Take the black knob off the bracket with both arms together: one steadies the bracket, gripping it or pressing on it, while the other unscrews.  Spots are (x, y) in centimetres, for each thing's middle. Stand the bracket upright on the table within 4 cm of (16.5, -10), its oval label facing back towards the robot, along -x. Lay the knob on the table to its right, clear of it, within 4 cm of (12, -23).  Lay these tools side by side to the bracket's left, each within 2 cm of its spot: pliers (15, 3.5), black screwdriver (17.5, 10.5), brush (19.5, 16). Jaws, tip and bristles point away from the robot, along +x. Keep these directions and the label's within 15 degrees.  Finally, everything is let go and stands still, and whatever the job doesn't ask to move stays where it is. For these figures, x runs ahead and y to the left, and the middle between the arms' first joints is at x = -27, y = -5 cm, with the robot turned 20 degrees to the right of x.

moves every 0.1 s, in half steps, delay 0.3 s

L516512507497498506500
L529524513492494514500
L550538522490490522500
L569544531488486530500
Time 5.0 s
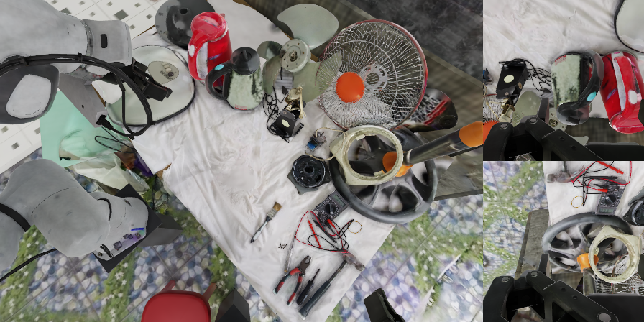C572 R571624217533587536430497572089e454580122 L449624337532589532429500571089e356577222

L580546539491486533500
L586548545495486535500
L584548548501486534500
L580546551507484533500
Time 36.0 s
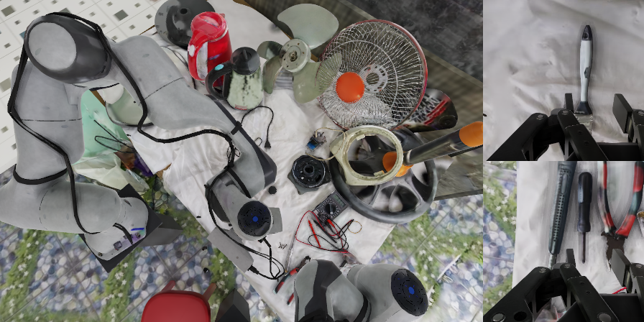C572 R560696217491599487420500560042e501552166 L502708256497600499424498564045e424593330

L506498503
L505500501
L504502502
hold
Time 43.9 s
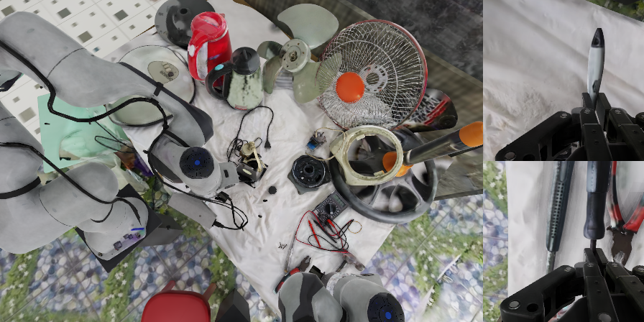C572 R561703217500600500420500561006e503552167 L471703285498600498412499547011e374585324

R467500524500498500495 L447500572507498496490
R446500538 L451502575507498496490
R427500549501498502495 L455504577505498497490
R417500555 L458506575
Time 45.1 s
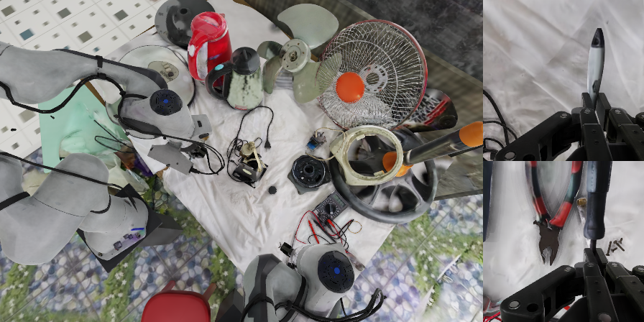C572 R539704235501600499416501555006e499552170 L454706321500600497410501544011e347589310

R416496563502500503495 L470518584506500499490
R416498563500500504495 L479530559506500499490
R416500563500500504495 L487542538506500499490e506508515
R413500562500500504495 L498544517505502497490e514506520
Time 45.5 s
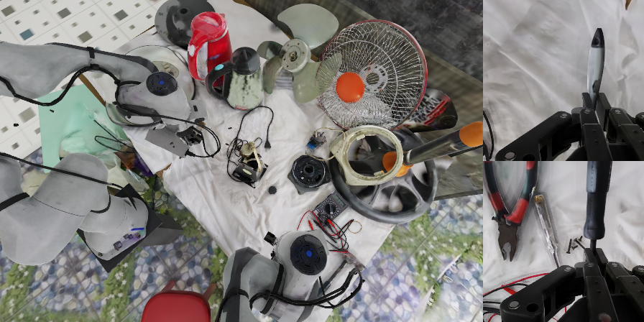C572 R528703243502600500415502553006e497552172 L449708334500600497410501544011e346591310

R413502562499500505495 L504540507506502499490
R412500560499500505495 L504532507507502500490
R412500560498500504495 L503524510507502500490
R414500559 L503514510509500499490
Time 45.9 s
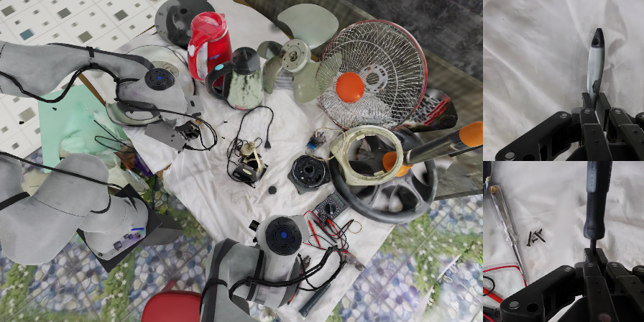C572 R517703252502600501413501550006e497552176 L447714338500600496410502544011e346592311

R414500559497498502495 L503508510509498499490
R418500557 L501502509509498499490
R419500556495498503495 L500502507507496500490
R418500554495498503495 L499502505507496500490
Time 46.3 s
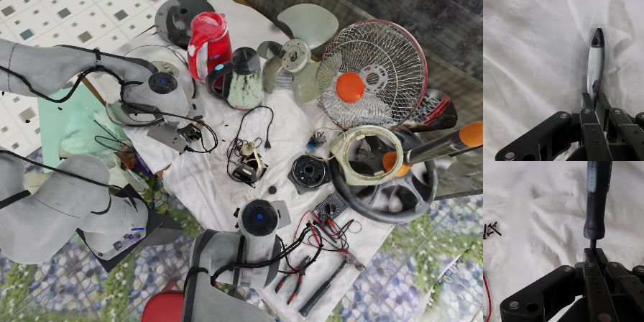C572 R505703261501600502413500549006e497553181 L448717338500600496411502545011e348593314

R421500555494496501495 L500502504507496500490
R419500556496496500495 L500500504506498499515
R419502556 L500500500504498500515
R419502556495498499495 L498498497503500501515
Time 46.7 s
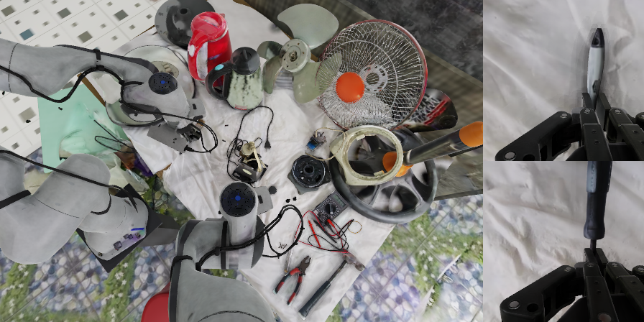C572 R494702270500600502411499547006e498555187 L448717339500600498411501545011e348593314

R422502557495498499495 L497500495501500502507
R425502562495498499495 L496480493
R430502566 L495460496
R436504572495498499495 L491434501
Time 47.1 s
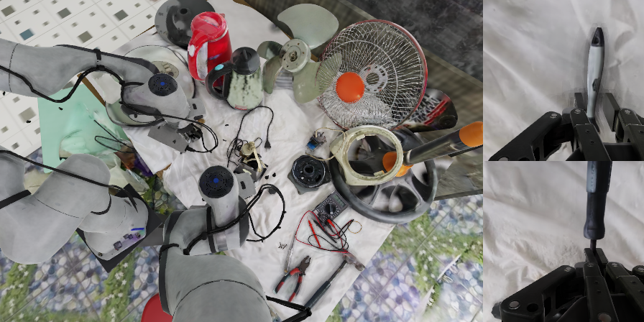C572 R483703279500600502410499544006e498557194 L448717339501600499410501544026e348593314

R439506575 L481416499
R447508580 L460412503498498504540
R452510584496500498495 L443414505496500505540e462458407
R461510588 L428422507494502506540e456466401
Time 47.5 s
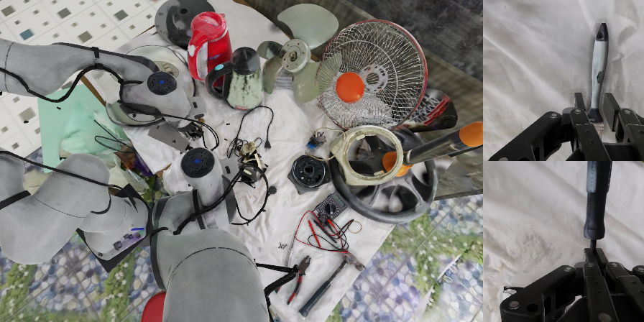C572 R473702289499600502409498542006e498561202 L450710340502600501410502543026e346592310

R466512589496500498495 L418428511493502504540
R473512592 L419432512493502504538
R478512594495500496495 L423432510492502502525
R484512595495500496495 L429430509494504501512
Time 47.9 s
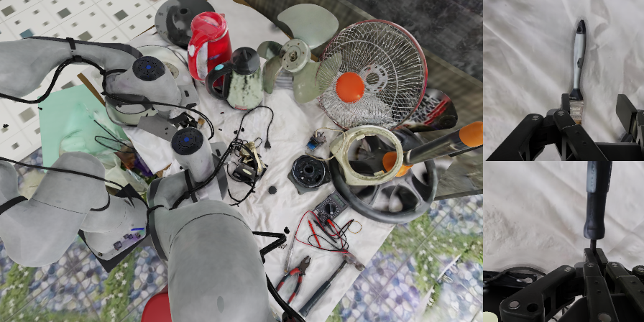C572 R467703301498600502409498541006e499566212 L443699343501600503409500542064e341588300

R484514595497502495495 L433428509492504498500
R486514596497502495495 L437426507491504496500
R486514596497500495495 L438424508492504493500
R487512598497500495495 L439422510491504492500
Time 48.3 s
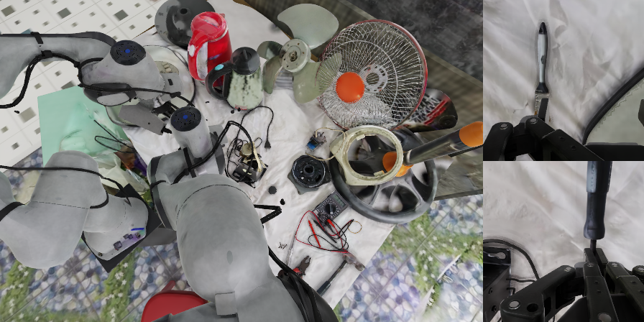C572 R465705315498600501409497541006e499574221 L432690347498600504409496541089e336587288

R487512598497500495495 L439418515491502492500e463532429
R488514595497498495495 L439418515491502492500e469530435
R488518590497498495495 L440416516492504493500
R487532565497496495495 L447426512492504493500
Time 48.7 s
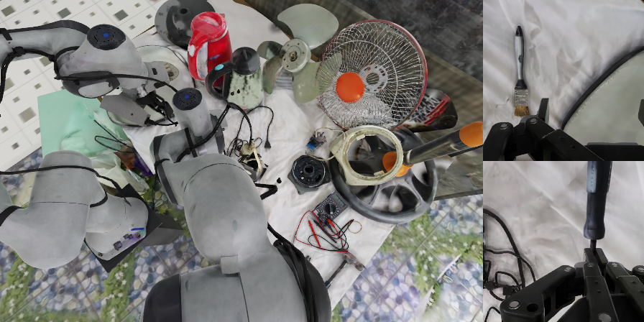C572 R464706329498600501410497543006e499583229 L423682349497600503409496541089e332588278

R487544545497496495495 L456434507493504492500
R488546523497496495495 L472452500492506491500
R490540510496496493495 L484464493491506492500
R491528505499496494495 L491472489491506492500
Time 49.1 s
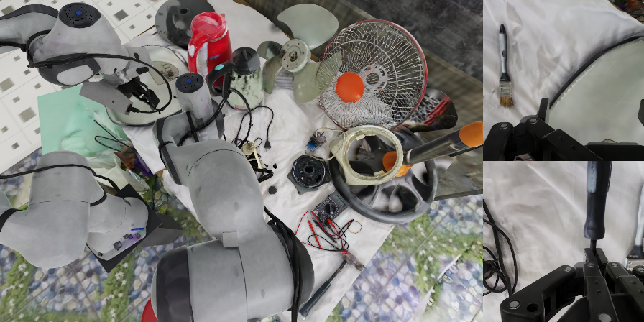C572 R464711339497600501410497543006e497592235 L414674353497600503408495539089e330590272

R491518505499496494495 L495474487491506492500e483530494
R491506505501496495495 L496476489492506493500e484528496
R493504504500498496495 L496474489492506493500
R492504502500498496495 L499478491493506492500
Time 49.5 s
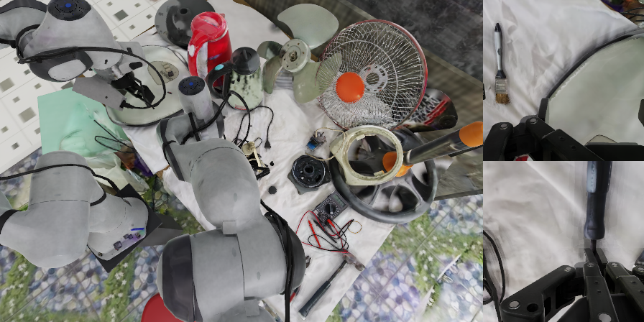C572 R463717340498600500410498543006e497597238 L413672354497600503408496539089e329591270

R492504502500498496495 L500484496496504493500
R492504502500498496495 L501494497
R492504502500498496495
R492504502500498496515
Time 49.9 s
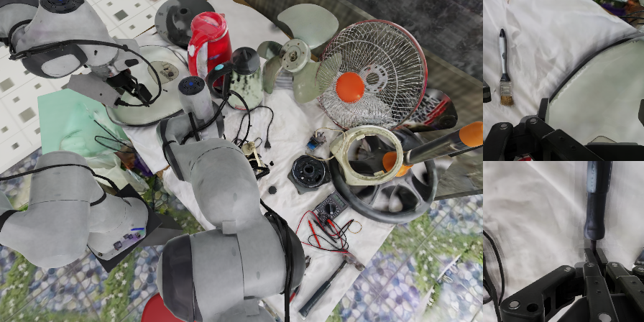C572 R463717340498600500410498543006e496597238 L412669353500600500409500541089e327594270

R494504501500498496515 L497504499
R496504500499498498515 L497504499
L497504499
R504480500 L497504499
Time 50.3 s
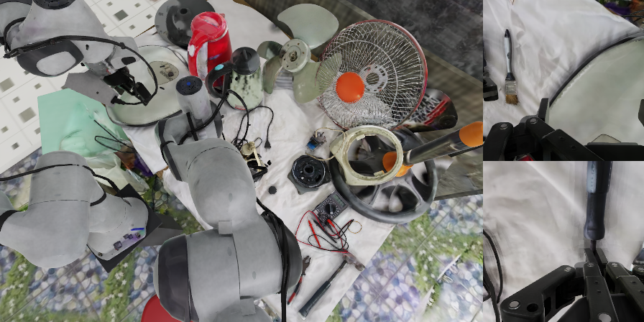C572 R463717341500600500409499542018e495597238 L413669353501600500409501542089e326595269

R505464497 L497504499
R503442494 L497504499
R501424486 L497504499
R499432482 L497504499e499504505
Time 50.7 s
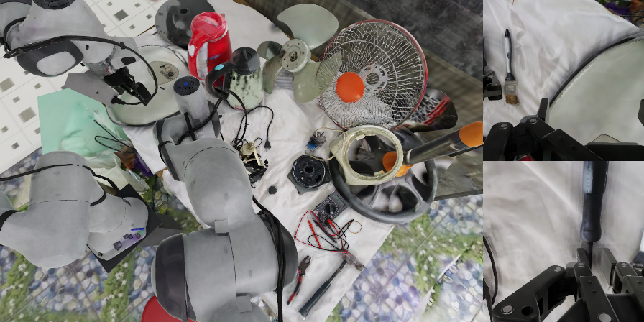C572 R462717341500600500409500541021e494597238 L413669353501600500409501542089e326595269

R495432471 L497504499e497504506
R491440461
R491446452
R491454452 L502502503
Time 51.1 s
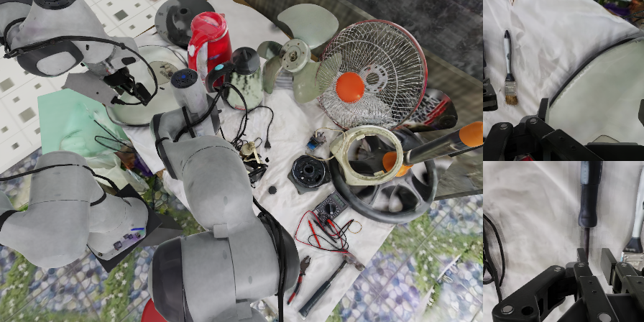C572 R463709343501600501409501541021e494595237 L412669352501600499409501542089e326595269

R492458451 L502502503
R493462453496504505500 L500502504
R493466453496504505500 L500502504
R492468454496504505500 L502502503
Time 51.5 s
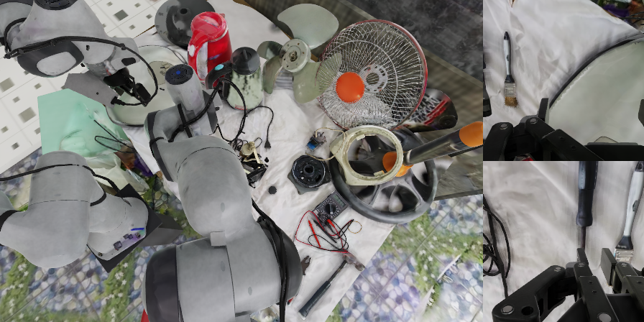C572 R462704341502600502408501540021e494591235 L412669352501600499409501542089e326595269

R492468454496504505500 L502500503
R492466454497504506500 L502500503e493516511
R494468457497504506500 L502500503e493516511
R494472462497504506500
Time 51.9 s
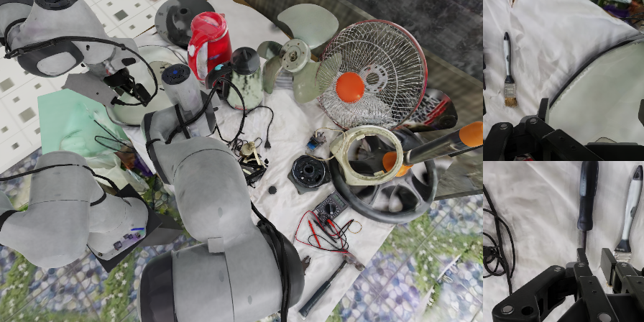C572 R461702339503600501408502540021e494588233 L412669352501600499409501542089e326595270

R496478465497504506500 L504498502
R495482468497504506500 L503496501
R495484468497504506500
R496484470497504506500
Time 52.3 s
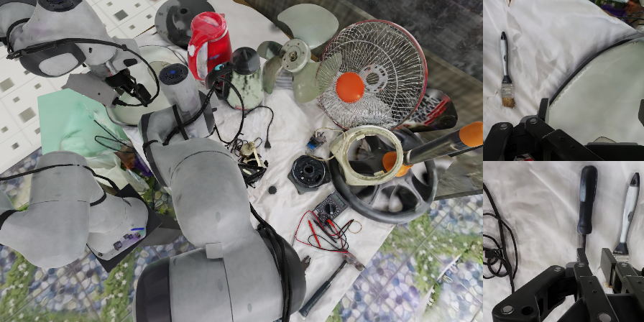C572 R461700337503600501408502540021e494586232 L412670352499600500409499542089e326596270

R498484473498504504500
R500490477
R500498484
R499504491
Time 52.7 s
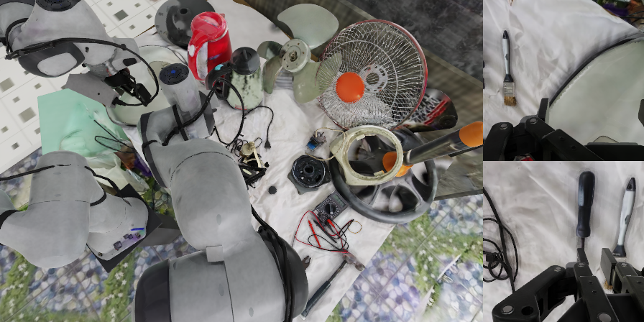C572 R460698335501600500409500541021e494585231 L413669352501600500409501542089e325597271

R497508499
R499506505
R498504508
R499504510
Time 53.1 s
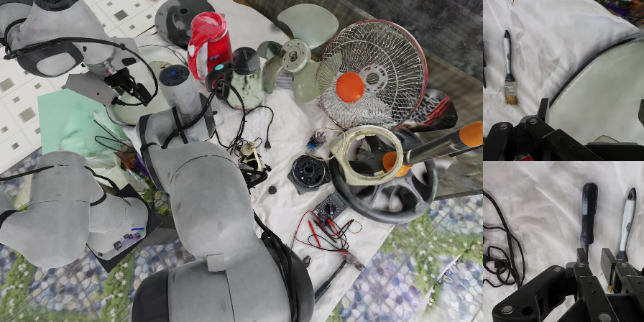C572 R461698332501600499409501542021e495582229 L413669352501600500409501542089e325598271

R498504508
R498504508
R500504507
R499504505
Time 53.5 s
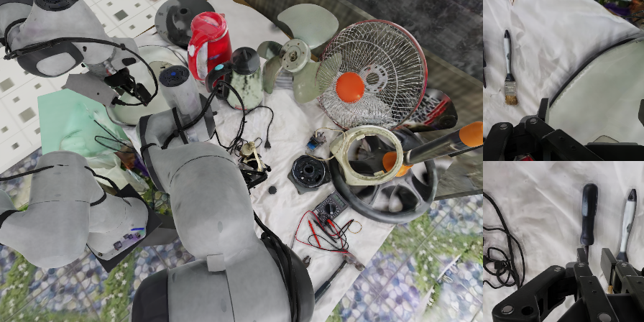C572 R461698332500600500409501542021e495582229 L413669352501600500409501542089e325598271

R499504505
R499504505
R499502505
R501500506
R500500504
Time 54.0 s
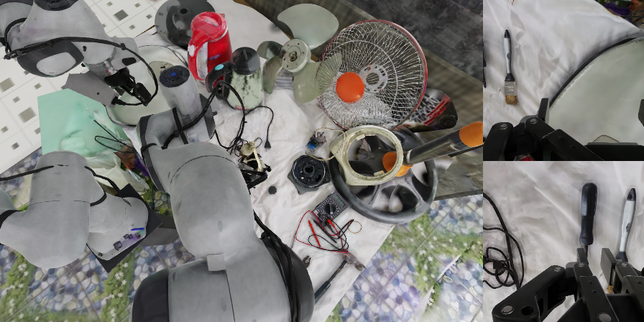C572 R461698333500600500409500542021e495583229 L413669352501600500409501542089e325598271

hold
hold
hold
hold
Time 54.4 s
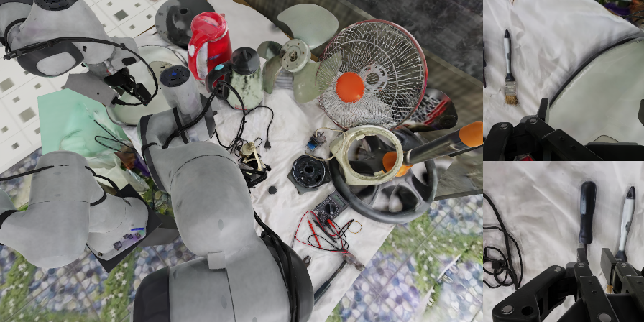C572 R460698333500600500409500542021e495583229 L413669352501600500409501542089e325598271

hold
hold
hold
hold
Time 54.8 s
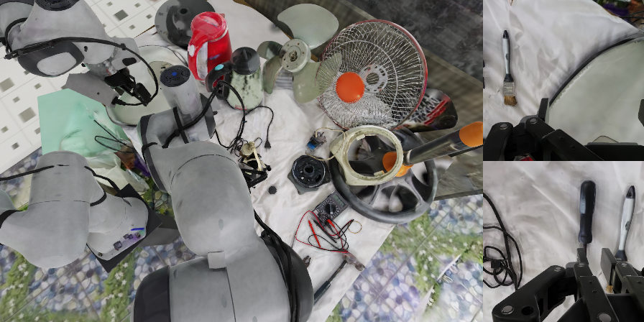C572 R460698333500600500409500542021e495583229 L412669352500600500409500542089e325598271

hold
R502498480
R505496460
R508494430
R511490408
R515484390
R518478381
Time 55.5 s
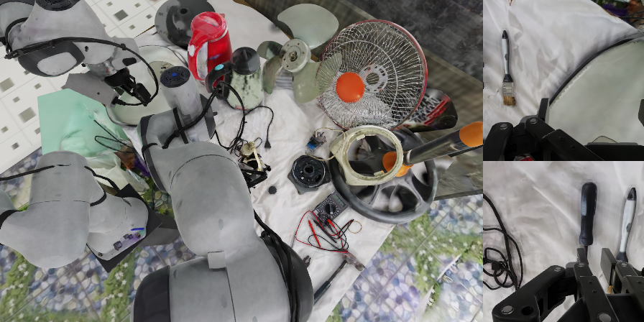C572 R460699331500600499409501541021e495582228 L412669352500600500409500542089e325597271

R523476376
R524478375
R530480376
R531482378501504502500
